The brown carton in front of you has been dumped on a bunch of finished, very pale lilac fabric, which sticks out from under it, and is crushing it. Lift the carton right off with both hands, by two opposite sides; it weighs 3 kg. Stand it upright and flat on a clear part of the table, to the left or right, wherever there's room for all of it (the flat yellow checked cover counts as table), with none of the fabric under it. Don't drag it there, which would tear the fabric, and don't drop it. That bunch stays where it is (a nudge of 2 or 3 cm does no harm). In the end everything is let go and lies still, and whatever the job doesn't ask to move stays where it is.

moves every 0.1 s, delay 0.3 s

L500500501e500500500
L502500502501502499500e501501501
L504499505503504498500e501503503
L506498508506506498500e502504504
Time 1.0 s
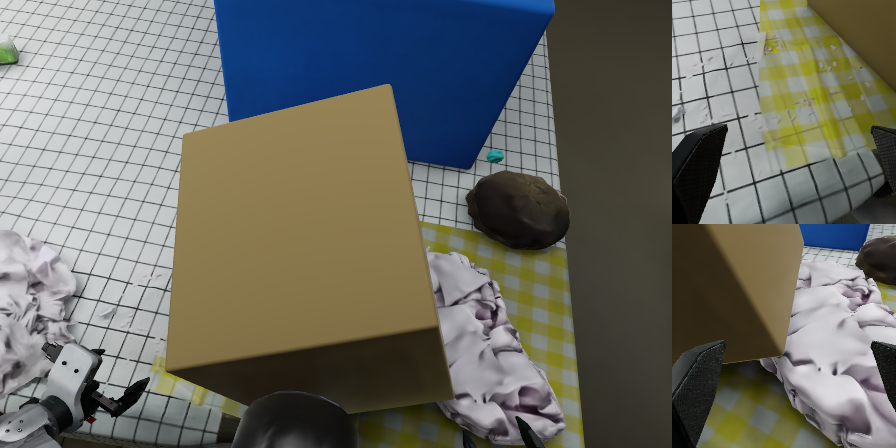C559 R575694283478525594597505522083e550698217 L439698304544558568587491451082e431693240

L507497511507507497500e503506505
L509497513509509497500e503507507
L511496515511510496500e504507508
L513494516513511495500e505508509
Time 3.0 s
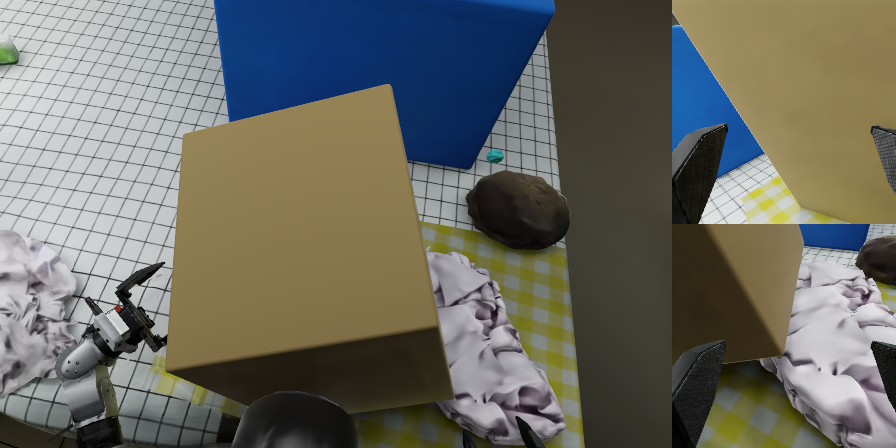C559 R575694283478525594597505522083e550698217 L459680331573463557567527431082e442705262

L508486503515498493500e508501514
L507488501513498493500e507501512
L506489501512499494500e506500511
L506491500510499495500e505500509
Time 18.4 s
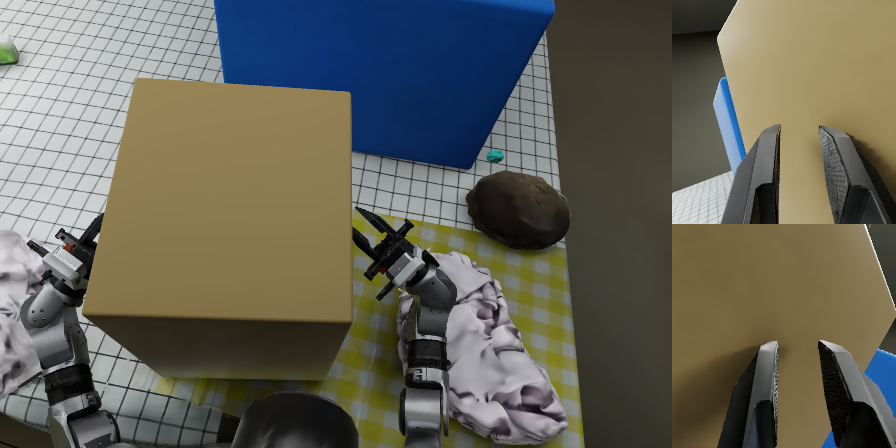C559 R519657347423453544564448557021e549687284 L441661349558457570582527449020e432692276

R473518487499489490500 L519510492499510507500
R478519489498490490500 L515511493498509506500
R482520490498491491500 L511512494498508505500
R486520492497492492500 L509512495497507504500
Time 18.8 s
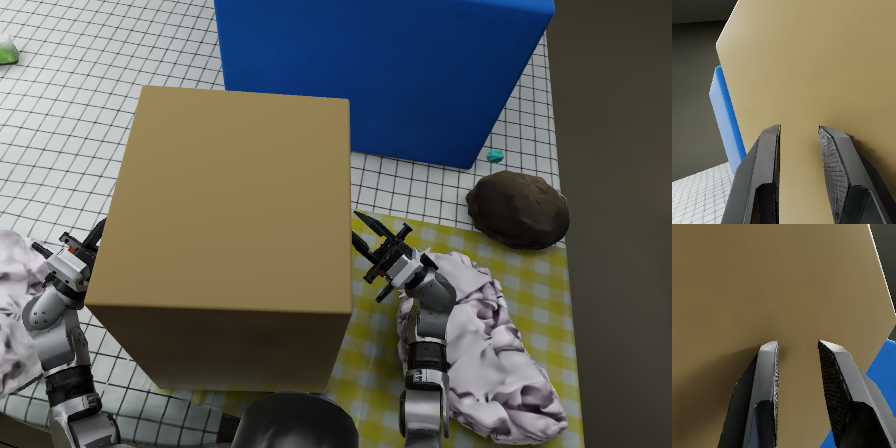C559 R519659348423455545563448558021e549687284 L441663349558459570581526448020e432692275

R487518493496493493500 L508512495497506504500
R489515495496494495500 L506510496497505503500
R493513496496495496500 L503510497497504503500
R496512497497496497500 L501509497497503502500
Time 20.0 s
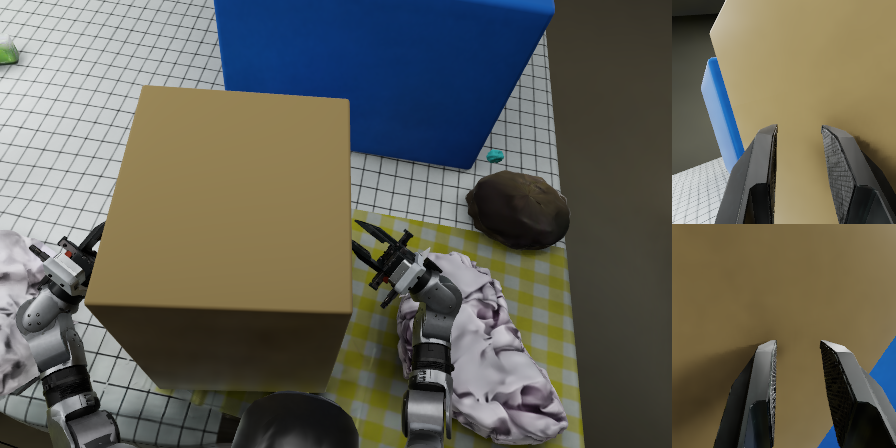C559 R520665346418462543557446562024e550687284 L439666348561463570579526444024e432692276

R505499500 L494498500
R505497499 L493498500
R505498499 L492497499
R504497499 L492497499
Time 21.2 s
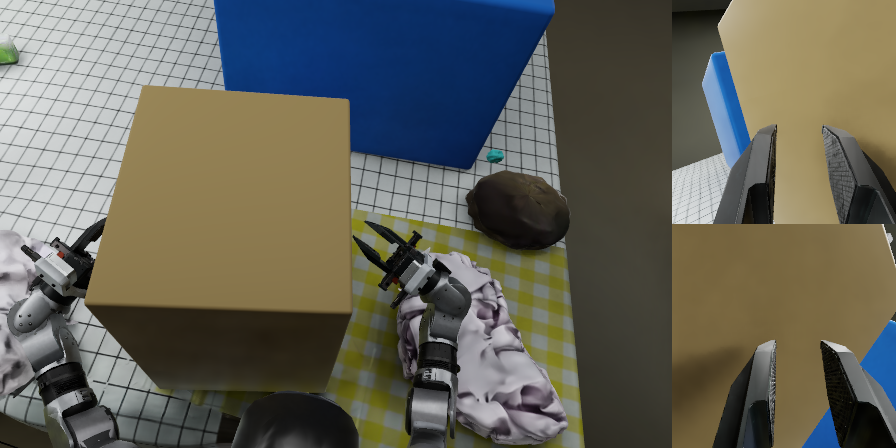C559 R524665347418463544558447562024e551686284 L436667348562464570579526444024e432690277

R500498499 L497496499
R500498499 L497496499
L497497499
L498497499
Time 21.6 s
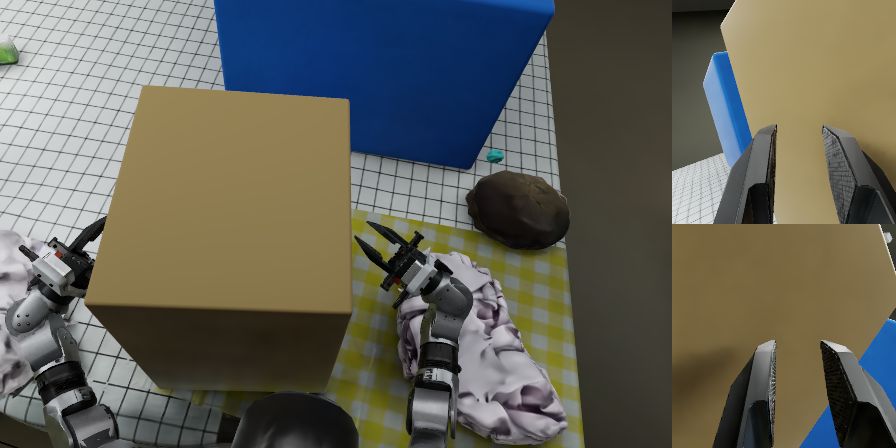C559 R524665347419462544558447562024e552686284 L436667348562463570579526444024e432690277

L499498500
hold
hold
hold
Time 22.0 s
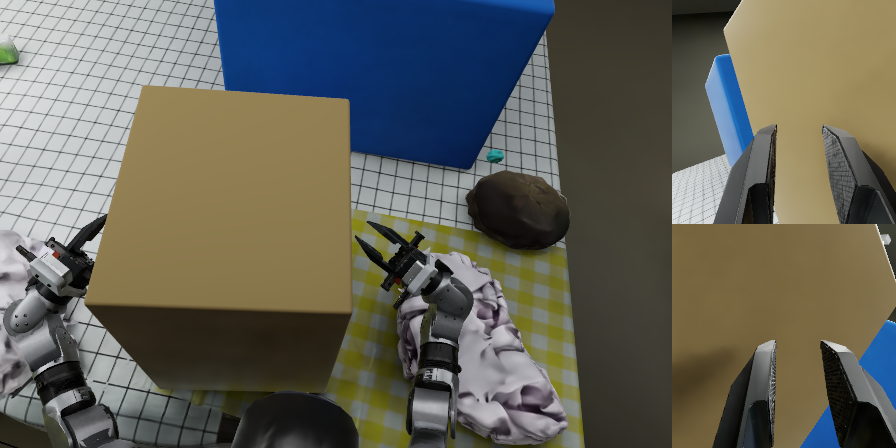C559 R525665346419462544558447562024e552686284 L435666348561463570579526445024e432690277

R505500498500501500540 L494500497500500500540
R511500495500501500540 L489500495500500500540
R514500493500500501540 L485500493500500500540
R514501491500500501526 L486500491500500500524
R513501489500500501513 L487501489500500500512
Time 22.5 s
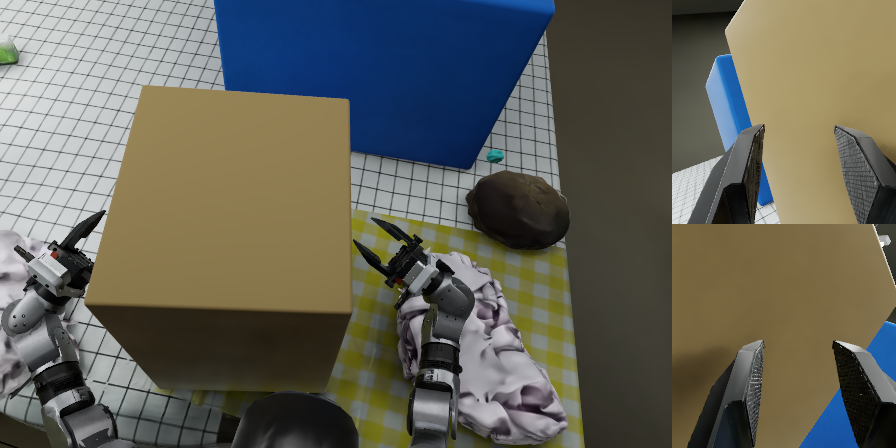C559 R526664346419462544558447561057e553686283 L433666347561463570579526445058e431689277

R513501488 L488501488
R510499487 L490501487
R509499486 L491501486
R507499486 L494500486
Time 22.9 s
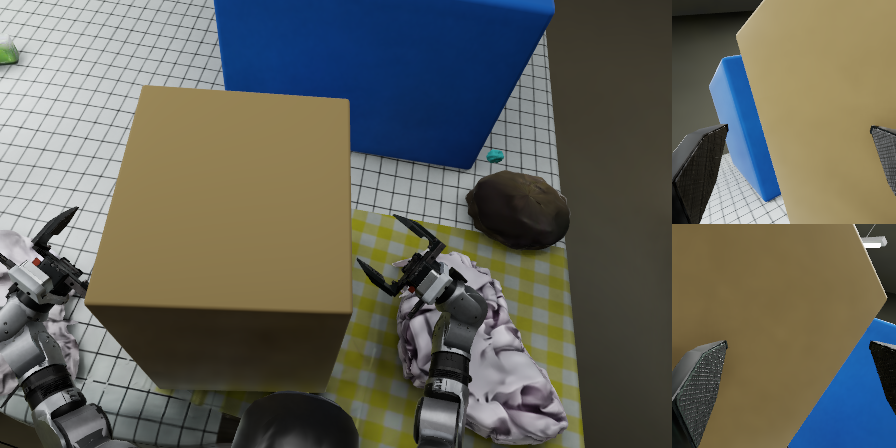C559 R531665341419462544558447562081e556689279 L428666343561463570579527445081e430688275

R506498491 L496499490
R505499492 L498499490
R505500491 L498500490
R505501490 L498500489
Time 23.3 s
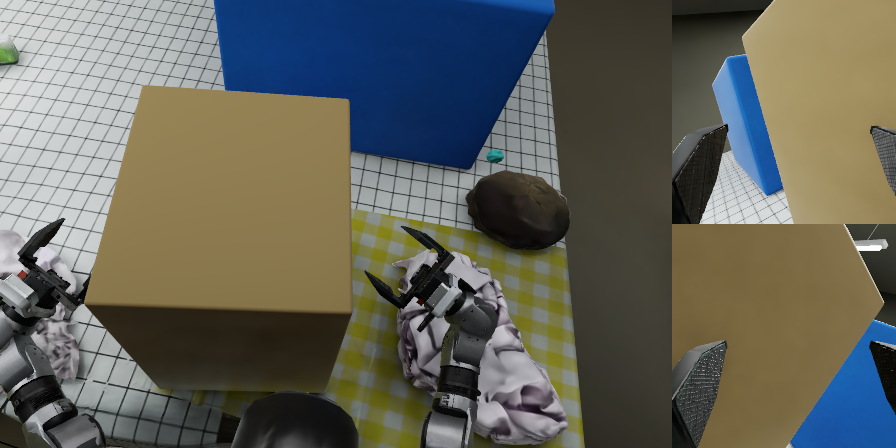C559 R533664337418462543557446562082e558691276 L426666339561463570579526445081e428688273

R505499491 L498500490e495499487
R505499492 L498500491e495498487
R505500493 L500500492
R504501493 L500499493
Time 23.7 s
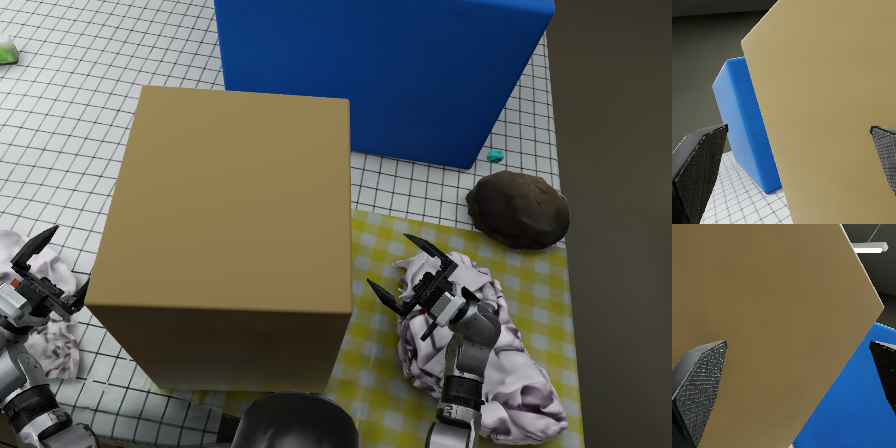C559 R533664334418462543557446562082e560693272 L424666335561463570579526445081e427689269

R504501494 L500500493
R504501495 L499500494
R505500496 L499501494
R505501496 L498502494
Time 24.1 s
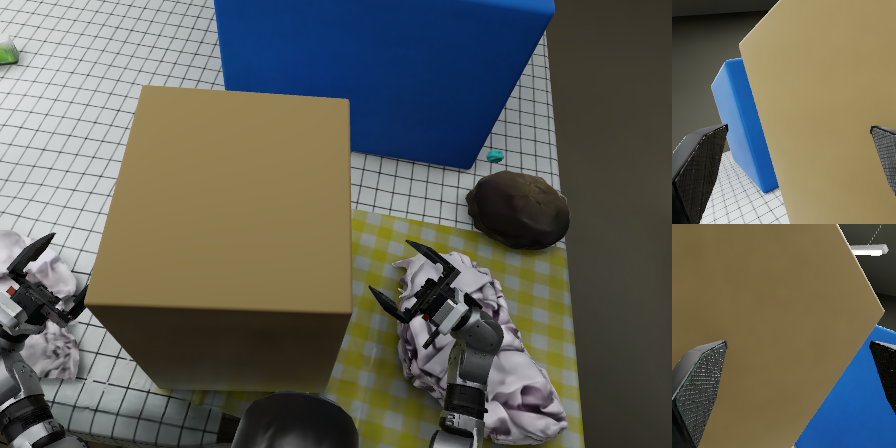C559 R533664331418462543557446562082e560694270 L424666333561463570579527445081e426688266

R505501496 L498502494
R504501496 L498501495
R504501496 L499502495
R504501497 L499502495
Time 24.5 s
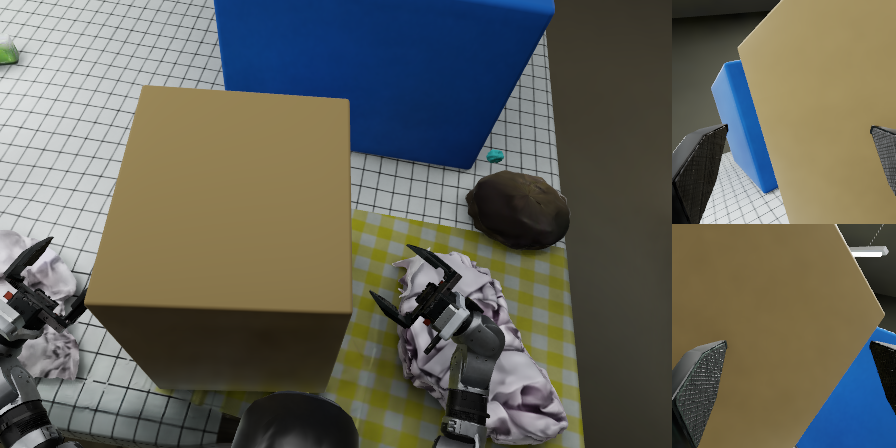C559 R534664330418462542557446562082e561695268 L424665331561463570579527445081e426688265

R505502497 L499502495
R505502497 L498501495
R505502497 L498502495
R504501497 L498502495
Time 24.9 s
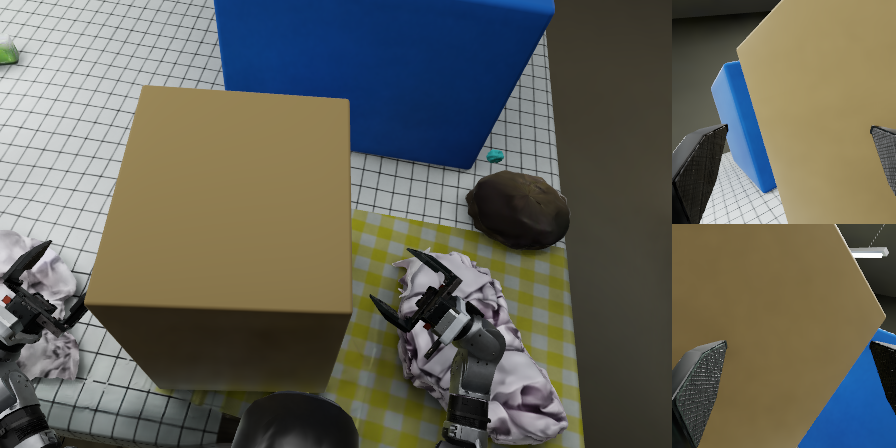C559 R534664328418461542557446562082e562696267 L424665330562463569579528445081e426689263

R504501496 L499502494
R505501497 L498502496e498497492
R505501499 L498502497e498497494
R505502501 L499502499
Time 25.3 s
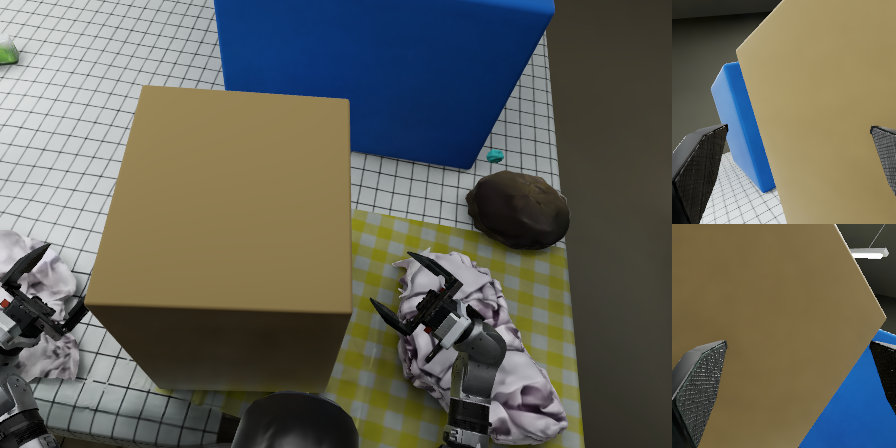C559 R534664326418461542557446562082e562696266 L424665328561462569579527445081e425688262

R505502501 L498502500
R505502501 L498503500
R504502501 L498503499
R502501501 L498502499
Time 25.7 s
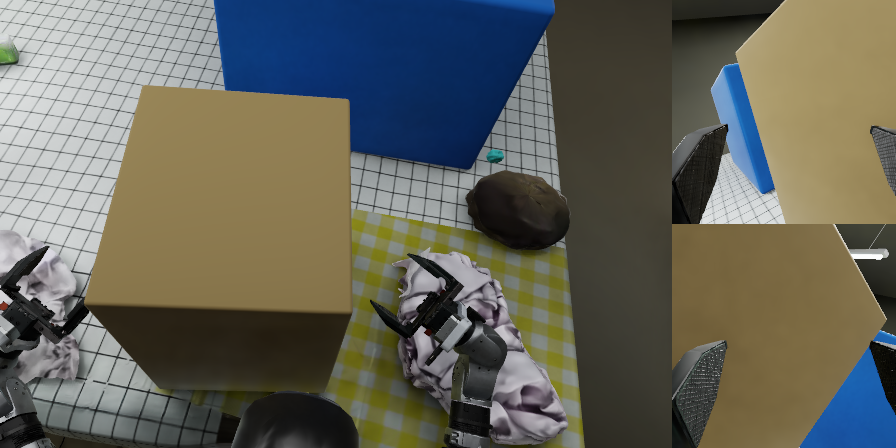C559 R534664326418461543557446562082e562696265 L424665328561462569579527445081e425688261

hold
hold
hold
hold
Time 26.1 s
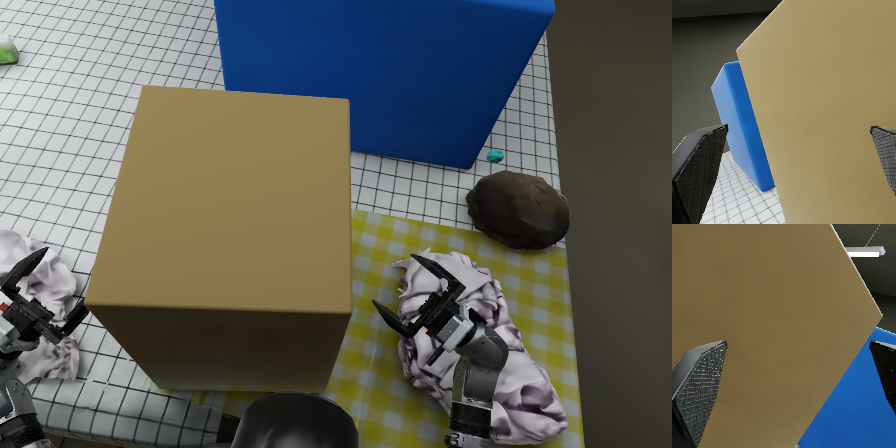C559 R535664326419461544559447561082e562697265 L424666328561462570579527445081e425688260

hold
hold
hold
hold
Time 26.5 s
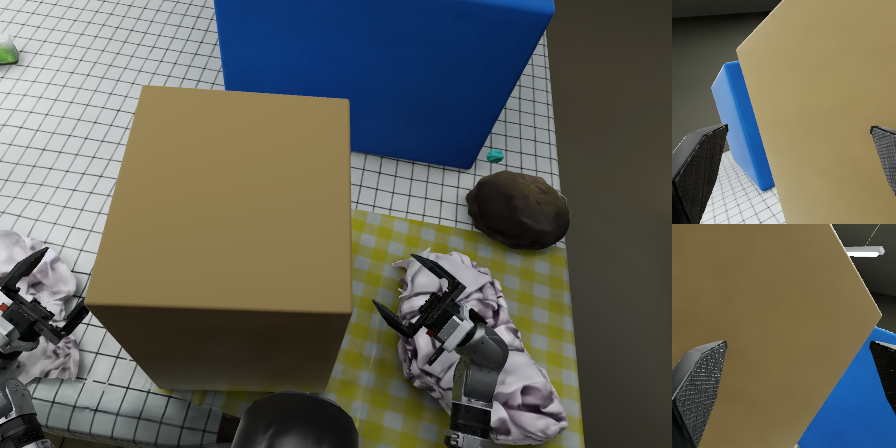C559 R535664326419461544559447561082e562697265 L424666328561463570579527445081e425688260

hold
hold
hold
hold
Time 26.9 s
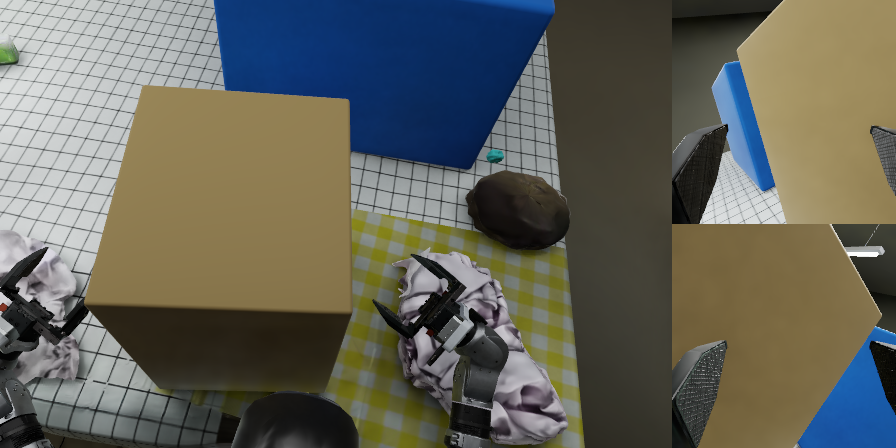C559 R535664326419461544559447561082e562697265 L424666328561462570579527445081e425688260

hold
hold
hold
hold
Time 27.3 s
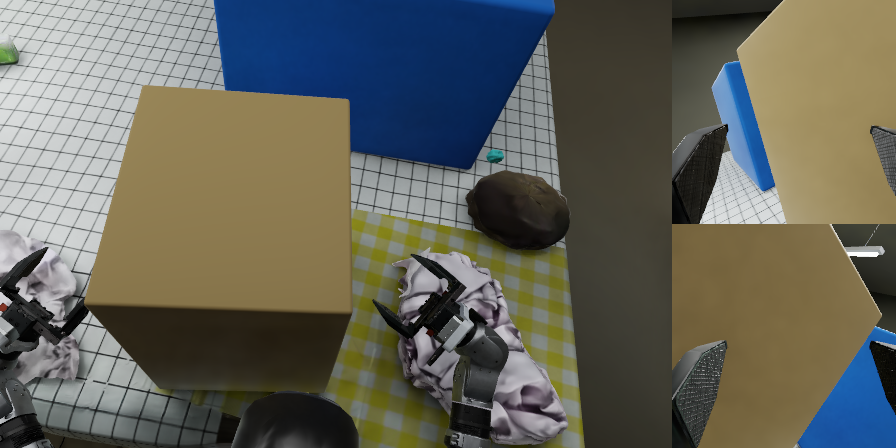C559 R535664326419461544559447561082e562697265 L424666328561462570579527445081e425688260

done
